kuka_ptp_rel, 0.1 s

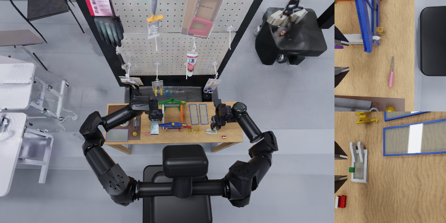R joints -39 -46 51 -75 -150 70 -86, 340 -286 144, -25 1 -97, 1 -100 -1, 25. L joints -68 41 -85 -101 -25 -29 -82, 389 111 230, 0 1 -100, 0 100 0, 33. Camera 63 48 1354, 32 -1 -95, -3 -100 0

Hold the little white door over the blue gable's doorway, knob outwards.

R: PTP_REL {A1 0.06, A2 0.23, A3 -0.06, A4 0.43, A5 0.66, A6 0.26, A7 0.62}
R: GRIP(24.2)
L: GRIP(34.1)
